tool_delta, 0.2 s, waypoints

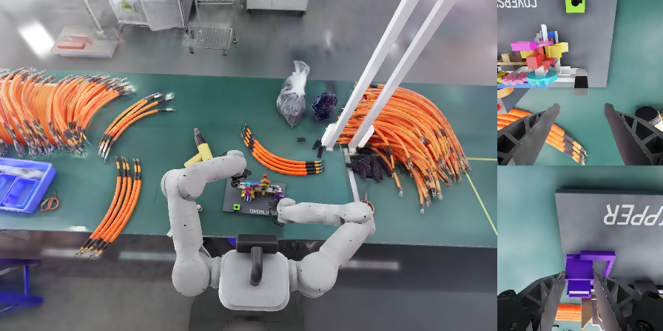R 201 1358 520, 5 86 50, -100 0 9, 31. L -41 1225 612, 2 97 26, -100 0 10, 58. Camera 1395, 1 88 48, 100 -1 0

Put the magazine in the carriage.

R500507500499500500469 L500500500500500500501
